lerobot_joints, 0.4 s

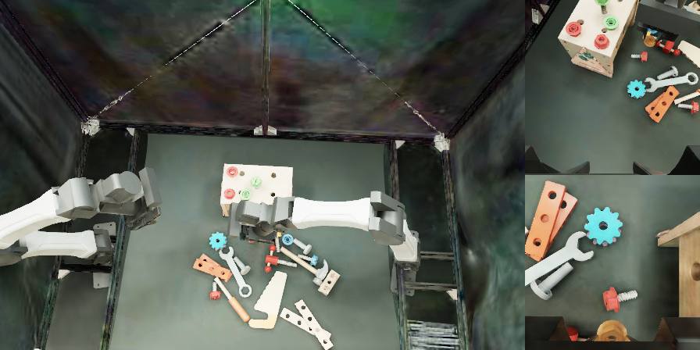R joints 3 116 93 -46 -2 -6, 55 -30 64, 2 36 -93, 100 -3 1, 28. L joints 10 55 71 -70 0 0, 65 274 224, 19 -55 -81, -94 -34 0, 48. Camera -274 -38 1347, 38 1 -93, 2 -100 0
{"right_j1.pos": 2.8, "right_j2.pos": 115.9, "right_j3.pos": 93.4, "right_j4.pos": -46.4, "right_j5.pos": -1.6, "right_j6.pos": -5.5, "right_grip.pos": 38, "left_j1.pos": 10.4, "left_j2.pos": 55.1, "left_j3.pos": 70.8, "left_j4.pos": -70.0, "left_j5.pos": 0.4, "left_j6.pos": 0.1, "left_grip.pos": 65}

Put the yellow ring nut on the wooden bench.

{"right_j1.pos": 2.8, "right_j2.pos": 115.2, "right_j3.pos": 93.4, "right_j4.pos": -46.4, "right_j5.pos": -1.6, "right_j6.pos": -5.5, "right_grip.pos": 0, "left_j1.pos": 10.4, "left_j2.pos": 55.1, "left_j3.pos": 70.8, "left_j4.pos": -70.0, "left_j5.pos": 0.4, "left_j6.pos": 0.1, "left_grip.pos": 66}
